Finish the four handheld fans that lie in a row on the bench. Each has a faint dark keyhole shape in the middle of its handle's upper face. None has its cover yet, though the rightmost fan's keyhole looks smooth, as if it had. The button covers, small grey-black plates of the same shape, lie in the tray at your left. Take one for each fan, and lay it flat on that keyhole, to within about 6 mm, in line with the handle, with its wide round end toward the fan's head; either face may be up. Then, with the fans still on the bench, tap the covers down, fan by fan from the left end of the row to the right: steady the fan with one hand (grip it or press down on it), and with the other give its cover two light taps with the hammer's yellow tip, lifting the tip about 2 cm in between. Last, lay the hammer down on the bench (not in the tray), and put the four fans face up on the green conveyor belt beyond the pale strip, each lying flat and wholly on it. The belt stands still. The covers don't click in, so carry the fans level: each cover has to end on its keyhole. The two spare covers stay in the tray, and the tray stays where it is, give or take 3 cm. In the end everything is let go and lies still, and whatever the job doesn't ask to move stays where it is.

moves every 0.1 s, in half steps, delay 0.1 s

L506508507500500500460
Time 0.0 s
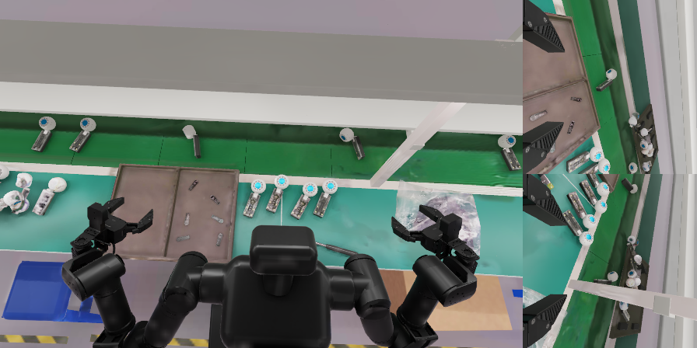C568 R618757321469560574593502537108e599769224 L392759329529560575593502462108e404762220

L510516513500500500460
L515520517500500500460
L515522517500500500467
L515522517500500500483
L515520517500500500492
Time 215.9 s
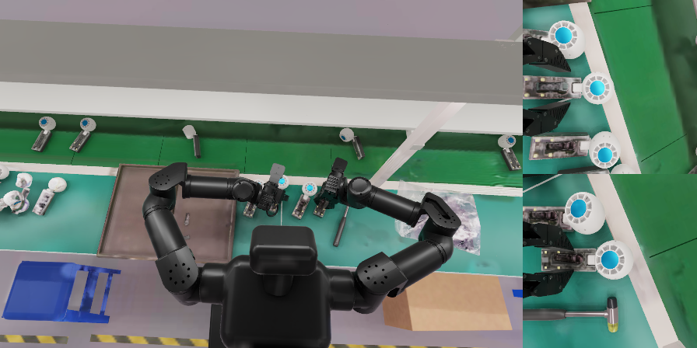C568 R564817343500600500590500457032e626726293 L514812354513594532592500462053e419732326

R501506498
R501506498
R500506500
R502506501
R500500500
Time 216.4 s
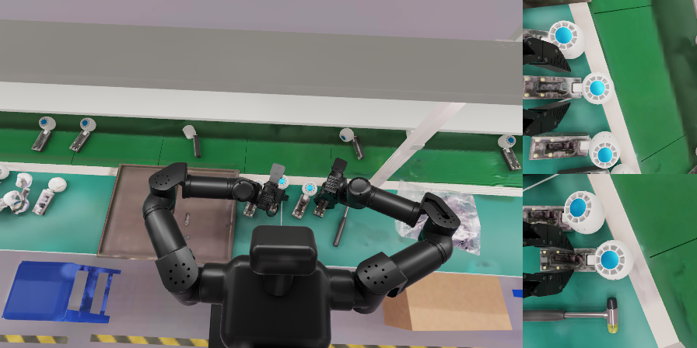C568 R564817343500600500590500457032e626727293 L514812354513594532592500462053e419732326

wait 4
R500498500
R500498500500500500487
R500498500500500500487
R500500500500500500490
hold
hold
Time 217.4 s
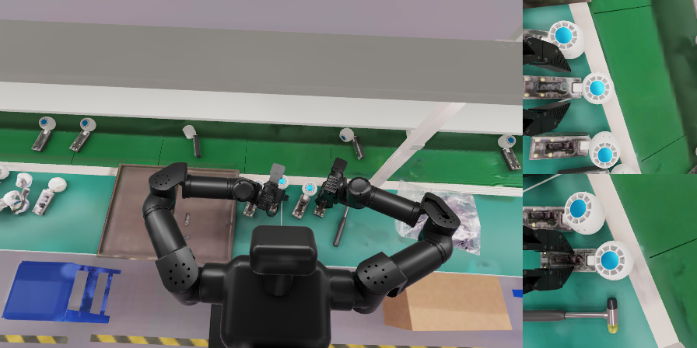C568 R564817343500600500590500457020e626727293 L514812354513594532592500462053e419732326

hold
hold
R500500500500500500487
R500500500500500500487
R500500500500500500491
R500500500500500500491
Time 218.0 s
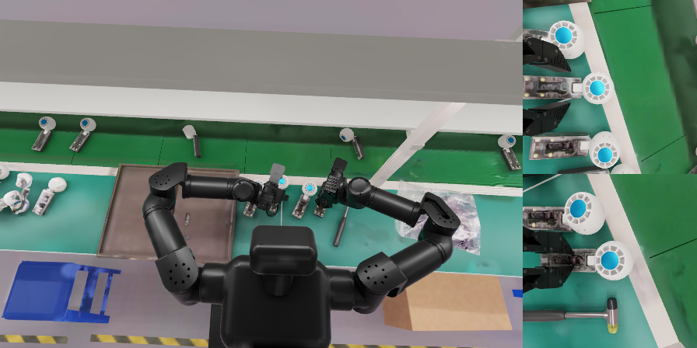C568 R564817343500600500590500457017e626727293 L514812354513594532592500462053e419732326

R500500500500500500491
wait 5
R501500498
R500500496
R498500495
R498500495
hold
R501500498500500500514
R500500500500500500509
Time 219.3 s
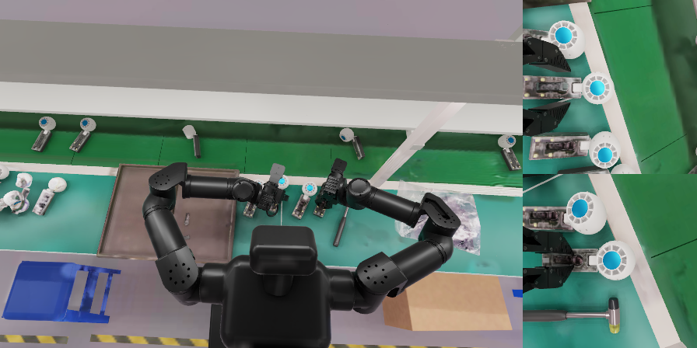C568 R563817342500600500590500457017e626727293 L514812354513594532592500462053e419732326

R500500500500500500506
hold
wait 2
R500498500500500500507
R500498500500500500507
R499490502503500499528
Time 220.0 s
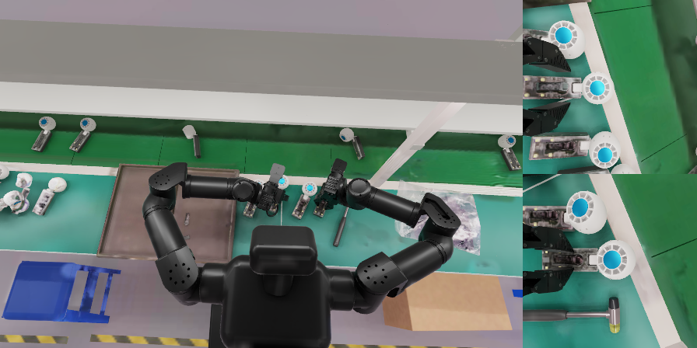C568 R563817342500600500590500457028e626726293 L514812354513594532592500462053e419732326

R501484503503500499525
R502486510510500496518
R505492513516500493507e503488499
R502498505513498495500e503490499
R502498505509500495500
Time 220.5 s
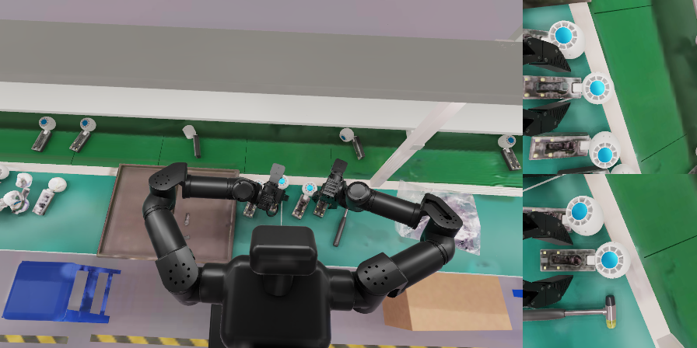C568 R564815344504600508590500457053e627725292 L514812354513594532592500462053e419732326

R502498505509500495500
R502498505510500496500
R501500503508500497500
R504502502508500497500
R503500503508500497500
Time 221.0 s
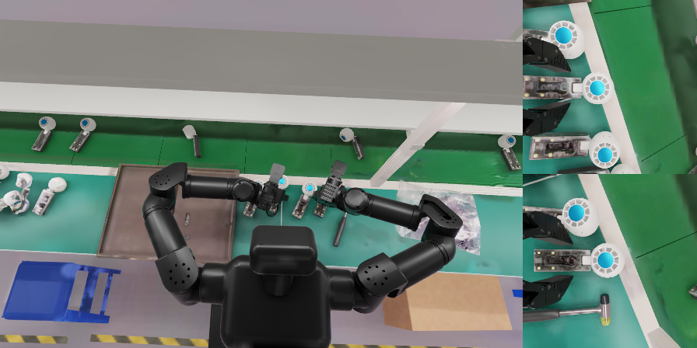C568 R565814346508598517590500457054e627725292 L514812354513594532592500462053e419732326

R503502499506500496500
R502500501506500496500
R500502500503500497500
R499502502505498498500e498492506
R501500503506498496500e500492506
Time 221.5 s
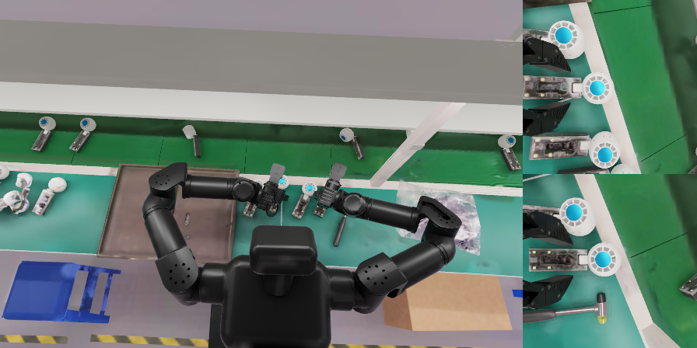C568 R566814347511597522590500456054e627726291 L514812354513594532592500462053e419732326

R502498505508500497500
R500498504508500497500
R500500500506500496500
R500502500505500498500
R499502502505498498500
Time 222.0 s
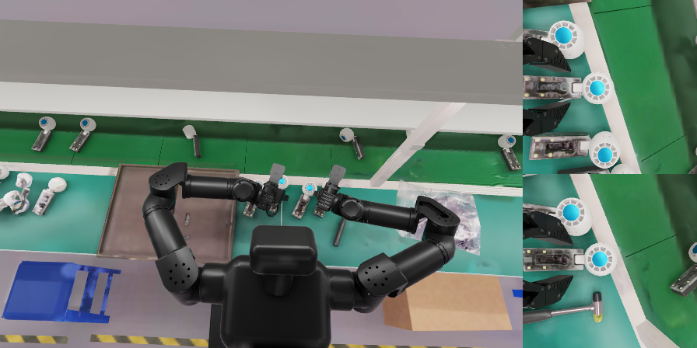C568 R566814348514595529590500456054e627726292 L514812354513594532592500462053e419732326

hold
hold
hold
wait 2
R500502500 L501506498
R500504500503502499500 L501512498
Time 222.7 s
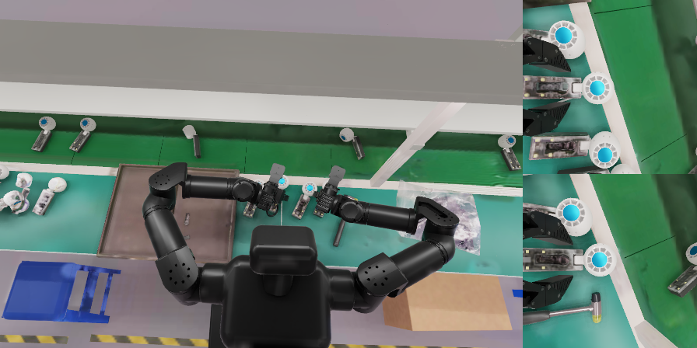C568 R566814348514594530590500457054e627726292 L514812354513594532592500462053e419732326

R500506500 L500518496
R498508495 L499514497
R501508498 L499512497
R500508500 L500512500
R499510502 L499514497
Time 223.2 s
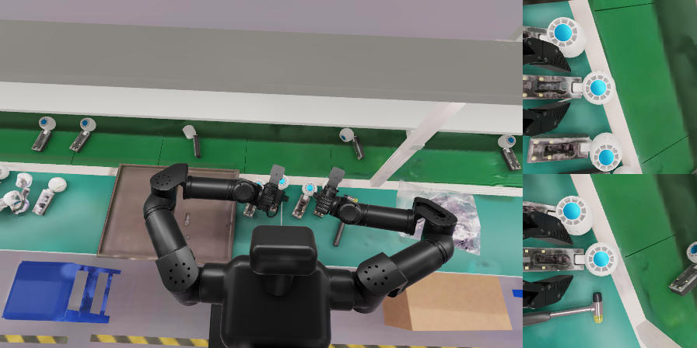C568 R567816348515594531590500456054e627727292 L514815354513594532592500462053e419733326

R499510502 L499512497
R499508502e496492509 L499512497
R501508503e496492509 L500510500
R500504504 L501510498
R501504503 L499510497
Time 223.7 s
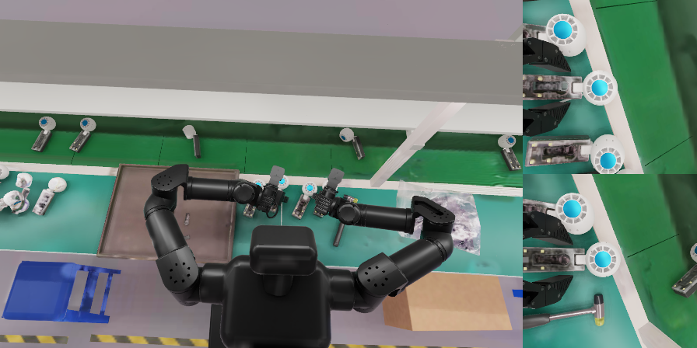C568 R566818348515594531590500456054e626727293 L514817354513594532592500462053e419734325

R501504503 L499510497
R501506503 L498508499
R501506503 L500508500
R499506502 L500508500
R499504502 L499508497
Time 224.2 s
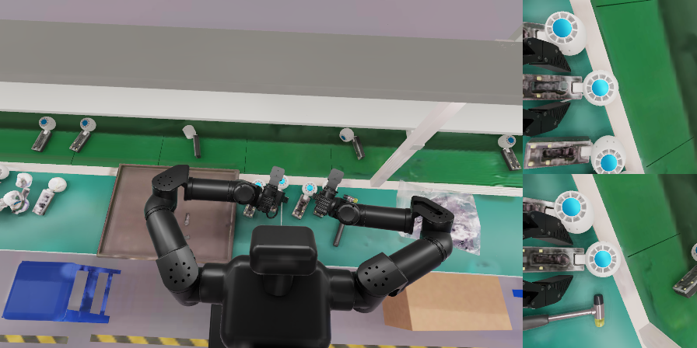C568 R566819348515594531590500456054e626727294 L514818354513594532592500462053e419735325

R499506502 L499508497
R501506503 L499508497
R502506501e497492507 L500508500
R499504502e496492509 L500508500
R498502504 L499508497
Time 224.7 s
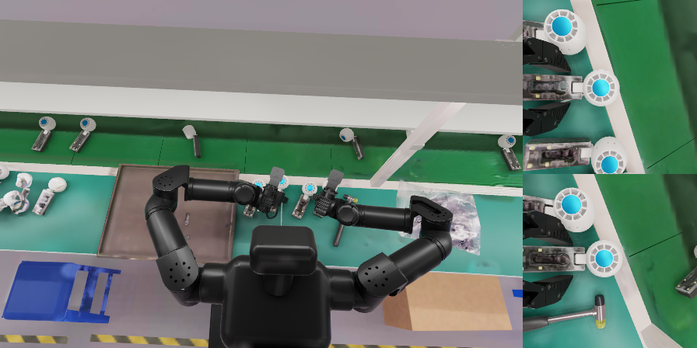C568 R567821348515594531590500456054e625727294 L514820354513594532592500462053e420735325

R498500504500500500489 L499506497500500500489
R501500503500500500489 L499504497500500500489
R501498503500500500492 L501502498500500500492
hold
hold
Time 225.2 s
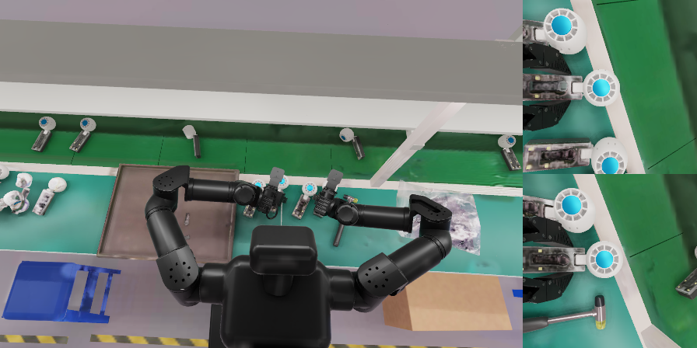C568 R566821348515594531590500456044e625727295 L514820354513594532592500462044e420736325

hold
hold
R501500503500500500485 L500500500499500502485
R501500503500500500485 L500500500499500502485
R502500501500500500487 L498500499500500500487
R500500500500500500487 L498502499498500499487
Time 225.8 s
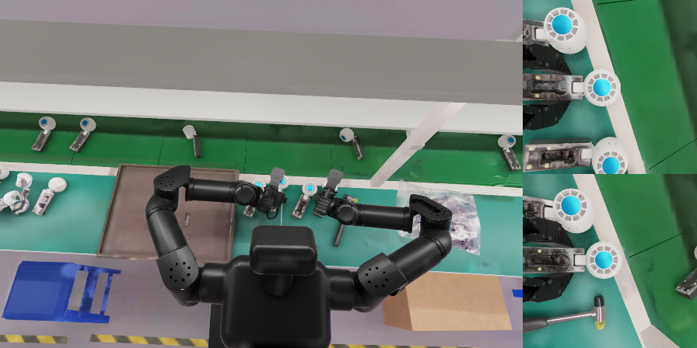C568 R566821348515594531590500456043e625726295 L514820353513594532592500462043e420736325

R500500500500500500487 L498502499498500499487
hold
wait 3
R500492500 L500492500
R500484500 L500484500
R499464502502496501490 L498466504500496500490
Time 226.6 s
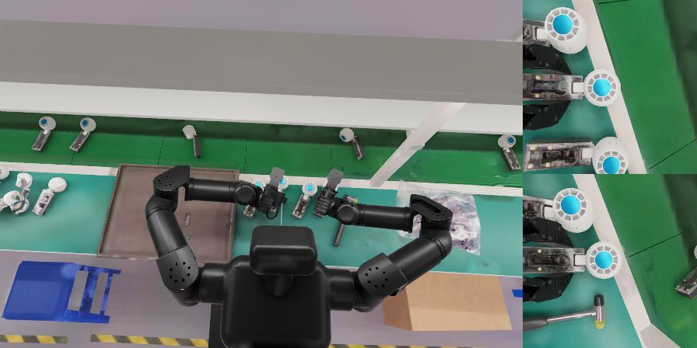C568 R567820348515594530590500456043e626726295 L514820353513594531592500462043e420735325

R498450504502492501490 L500452511502492501490
R500444506502492501490 L503452529503490499490
R499442508502492501490 L503458545503490499490
R500458506 L502474548503492499490
R499474508 L503486540503494499490
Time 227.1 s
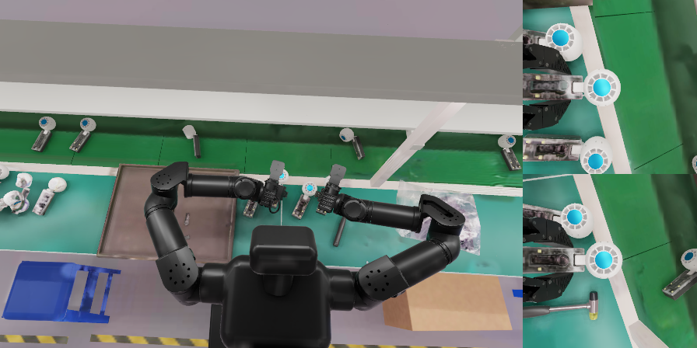C568 R566809348513594532592500462043e628721292 L514812358511594532595500468043e420732326

R498484504500498500490 L503496534
R498484504501496498490 L505494535500496500490
R500482504 L503494536502494501490
R498482506500496500490 L503492536503494499490
R500482506 L503494534
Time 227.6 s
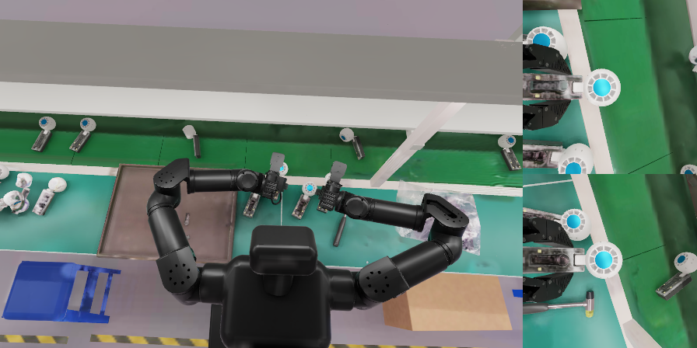C568 R566805349513594532593499464043e629719291 L514812365509594532596501472043e423731328

R500488506 L504492528501496498490
R500494515502498501490 L504492528
R501496524500496500490 L503494529500494500490
R502494533500494500490 L503494536502494501490
R499494534 L503494536503494499490
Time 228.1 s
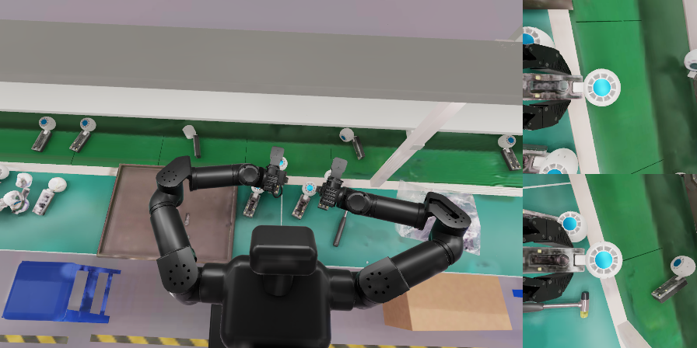C568 R567803353512594532594499467043e629718292 L514812373508594533597500476043e425730329

R500494532502496501490 L503492536
R498496532502494501490 L503492534501496498490
R500496532e491486516 L503492534500494500490
R499496523502496501490e492486514 L502494527
R501496524 L502492527503496499490
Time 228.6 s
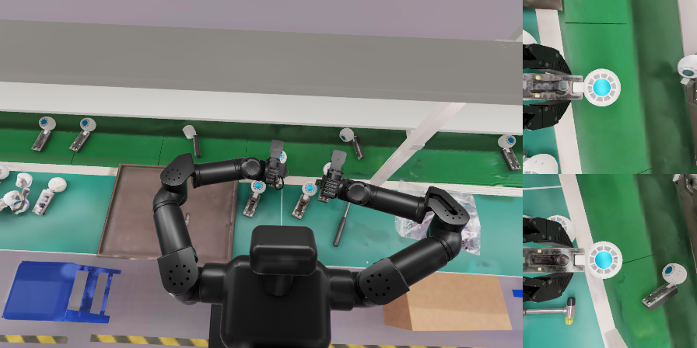C568 R567803360510594533595500470043e627716295 L514812379507594533598500479043e428729330

R502498527501496498490 L503492529
R500498530500494500490 L504492532503496499490
R498498532 L504492532500494500490
R500498532500496500490 L504494532
R498498532501494498490 L503492534503496499490e514506502
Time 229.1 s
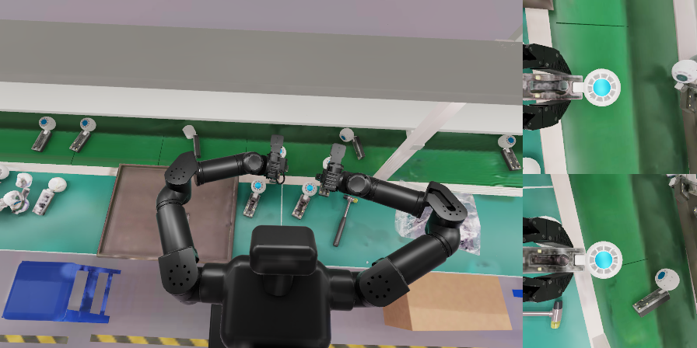C568 R567803366509594533596500474043e625714298 L515812385506594533598500483043e432729331

R500496532 L502492533503494499490e513508501
R500496532502496501490 L502496527
R497496523 L501496518
R500498522500496500490 L501498518500498500490
R497498527 L505500519500496500490
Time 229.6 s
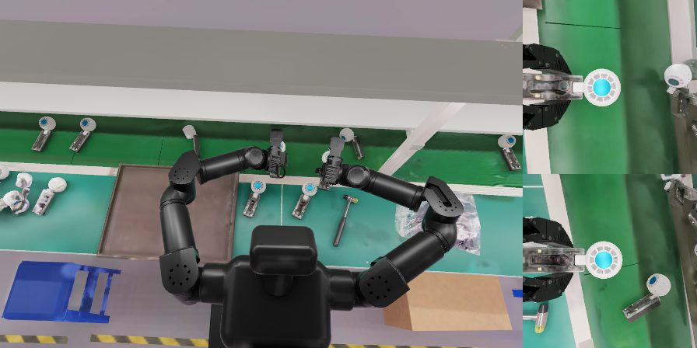C568 R567803373508594533597499477043e623714301 L514812391505594534599500485043e435730331

R500496532502496501490e491508511 L503500523
R498496532502494501490e491508511 L502502522
R499500530 L499502523500498500490
R499500530500496500490 L501502524503496499490
R498498532500494500490 L501502524
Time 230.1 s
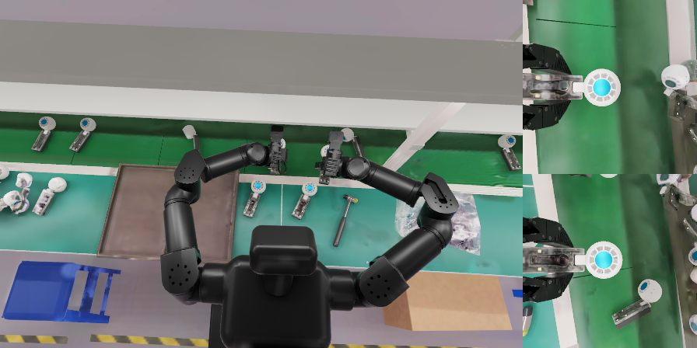C568 R568803380507594534598500481043e621714304 L515813396504594534599500487043e439730332

R500498532 L502504522
R500496522 L501502513
R499500519500496500490 L499504513
R496504524 L501510513
R500504532502496501490 L500514515e516514498
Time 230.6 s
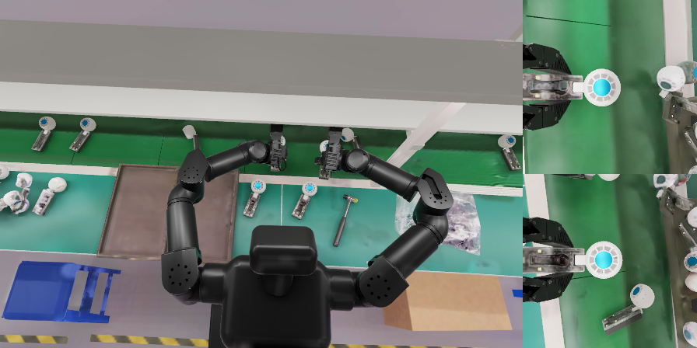C568 R568803387506594534599500484043e617714308 L515815400504594534599500488043e442730332

R500506530500494500490 L499514513e517516496
R501506529 L504514512
R500506530501496498490e483510515 L505512515
R499506528e485512511 L501512513
R499516519 L499506508
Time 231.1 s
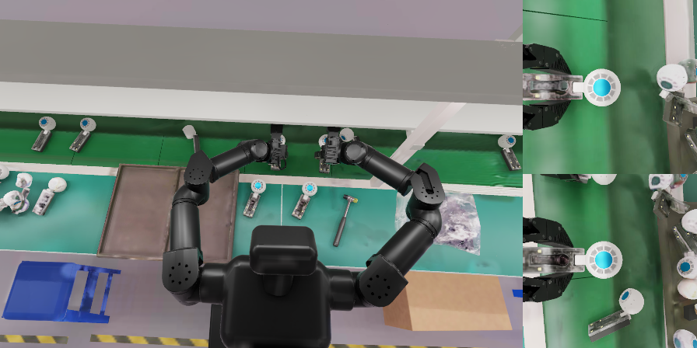C568 R568804394505594534599499488043e613714311 L516819403504594534599500488043e445732331

R497522514
R498526510
R499526508
R500522506
R500520506
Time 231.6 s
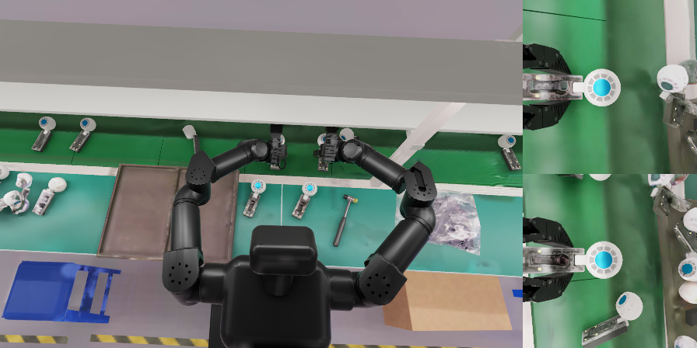C568 R568809397505594534599499488043e610717313 L515820404504594534599500488043e446733331

R500516506
R500516504
R498514504
R498514504
R498514504
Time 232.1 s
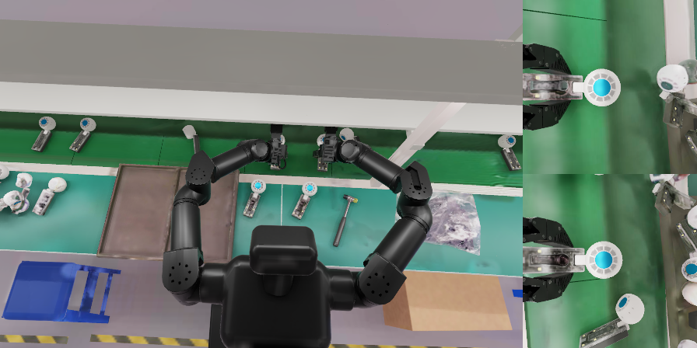C568 R568813399505594534599499488043e608718315 L515820404504594534599500488043e446733331

R498514504
R499512502
R499510502
R499508502
R498508504
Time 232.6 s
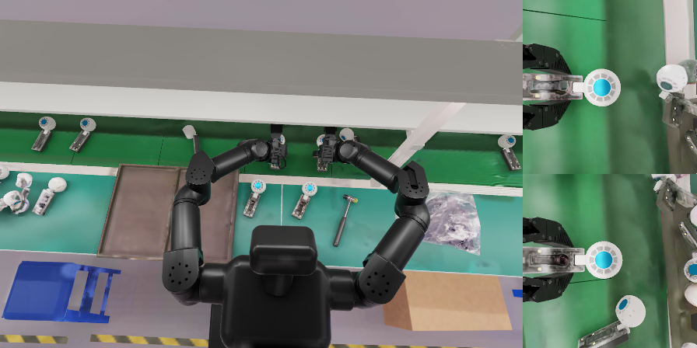C568 R568816400505594534599499488043e607719315 L515819404504594535599500488043e446733331

R498508504
R499508502
R498508499
R498506499
R497506501
